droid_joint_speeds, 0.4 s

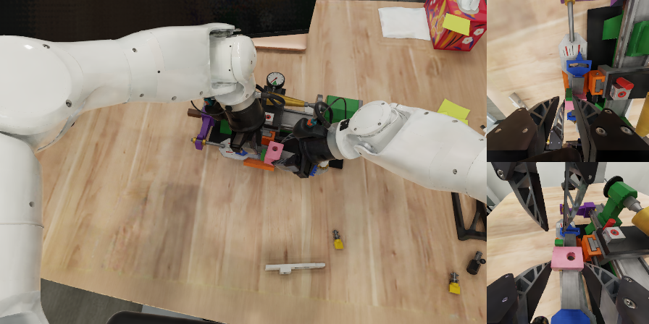R joints 4 -53 -39 -79 72 0 33, 481 -55 101, 12 70 -71, 98 -18 -1, 47. L joints -13 -76 39 -68 123 -19 55, 472 2 146, -7 -27 -96, 98 -20 -1, 23. Camera 81 -15 802, 47 6 -88, 13 -99 0

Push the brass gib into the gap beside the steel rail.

[0.00, -0.03, 0.01, 0.01, 0.01, 0.01, -0.01, 0.54, -0.12, 0.13, 0.04, -0.06, 0.04, 0.07, 0.11, 0.65]
